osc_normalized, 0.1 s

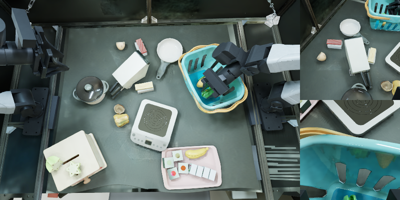R 50 -226 48, -37 56 -74, 83 55 0, 31. L 96 272 252, 35 -72 -60, -90 -43 0, 47. Camera -184 0 768, 28 1 -96, -2 -100 -1

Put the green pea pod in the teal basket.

[-0.007, -0.001, -0.005, 0.000, 0.000, 0.000, -0.35, 0.000, 0.000, 0.000, 0.000, 0.000, 0.000, -0.27]
